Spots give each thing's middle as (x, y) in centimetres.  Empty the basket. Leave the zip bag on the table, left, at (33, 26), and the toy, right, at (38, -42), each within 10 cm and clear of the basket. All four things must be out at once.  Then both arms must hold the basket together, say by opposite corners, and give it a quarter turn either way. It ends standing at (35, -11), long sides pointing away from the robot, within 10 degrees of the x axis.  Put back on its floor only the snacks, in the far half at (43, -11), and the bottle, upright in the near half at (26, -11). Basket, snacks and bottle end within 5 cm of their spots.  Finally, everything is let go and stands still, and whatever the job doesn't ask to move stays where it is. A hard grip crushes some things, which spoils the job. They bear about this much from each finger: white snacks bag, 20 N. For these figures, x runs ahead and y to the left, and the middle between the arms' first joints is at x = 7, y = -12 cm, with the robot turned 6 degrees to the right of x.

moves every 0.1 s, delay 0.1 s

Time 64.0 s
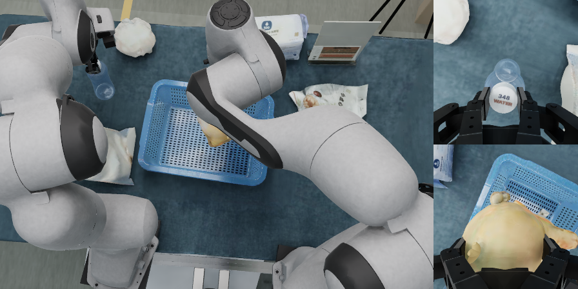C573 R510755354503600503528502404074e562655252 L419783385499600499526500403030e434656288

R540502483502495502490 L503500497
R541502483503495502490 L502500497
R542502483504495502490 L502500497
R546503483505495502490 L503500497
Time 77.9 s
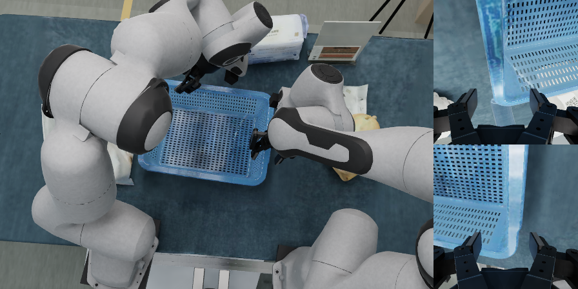C573 R533792321471591471595526484055e594663255 L476793377439578488484474405060e458666312

R501524493 L492523502503498500500
R503516496 L497516504503498500500
R504510498 L500511505503498500500
R504506499 L502508506503499500500
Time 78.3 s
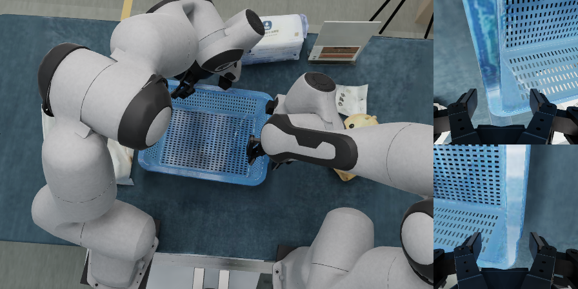C573 R531799319472591471596525484055e589661260 L472799375439578488485473405060e457667314

R504505499500500500460 L502508507503499500460
R503504498499500500460 L502508507503499500460
R502503498499500500460 L501507505502499500460
R500502498500500500460 L501506504501499500460
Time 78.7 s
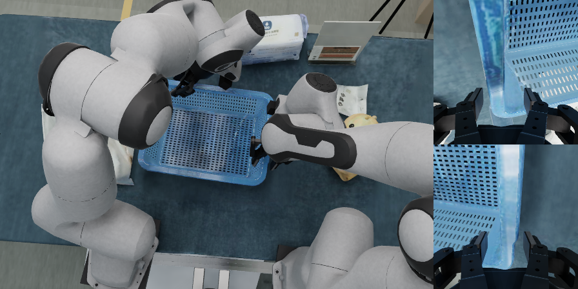C573 R532800319472591470596525484037e589661261 L472800376439579489486475404043e457667314

R500501499500500500468 L501503503500499500461
R500501499500500500478 L502501502500500500470
R499500500500500500483 L502499501500500500479
R500500500500501500483 L503499500500500500483
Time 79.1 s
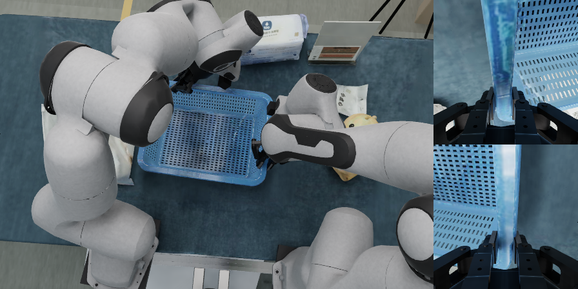C573 R532800319472591470596525485017e588661261 L471801377439579489486476404017e457668315

R500500500500501500483 L503499500500500500483
L503499500500500500483
L502499500
L502499500
L502499500
L502499500
R500496500 L502495499
R499492500 L501491499
R502488502500497499490 L499488496500497500490
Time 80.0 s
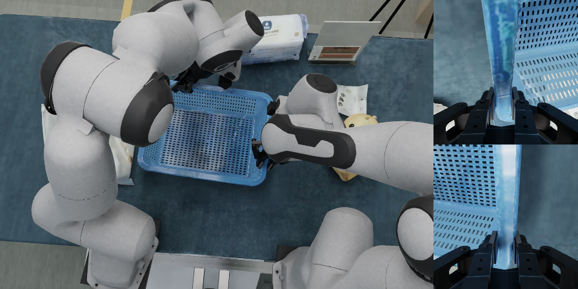C573 R532800319472591470596525484017e588661261 L472801377439579489486476404017e458668315

R505484505500495499490 L496484492499494500490
R511483511500488500490 L489483483499487500490
R516482517499482500490 L484482475499481500490
R520484525499477500490 L480485467499476500490
